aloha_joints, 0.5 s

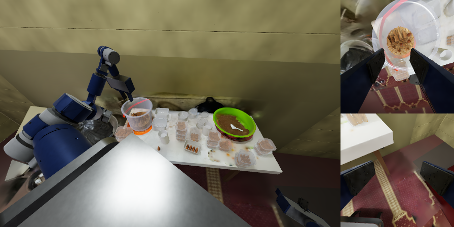R joints -102 78 101 -102 24 46 -13, 569 -379 24, 72 3 -69, 3 -100 -2, 86. L joints -110 -47 73 -113 -46 130 -16, 410 640 287, 15 3 -99, 22 -98 0, 47. Torso joints 644. Base. Head 38 45. Camera 103 37 768, 55 44 -71, 62 -79 -1
[-1.926, -0.818, 1.277, -1.972, -0.810, 2.264, -0.283, 0.54, -1.778, 1.366, 1.756, -1.778, 0.412, 0.810, -0.223, 1.00, 0.644, 0.000, 0.000, 0.000, 0.672, 0.783]

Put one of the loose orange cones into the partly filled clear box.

[-1.926, -0.818, 1.277, -1.972, -0.810, 2.264, -0.283, 0.54, -1.778, 1.366, 1.756, -1.778, 0.412, 0.810, -0.223, 1.00, 0.644, 0.018, -0.001, -0.017, 0.670, 0.782]
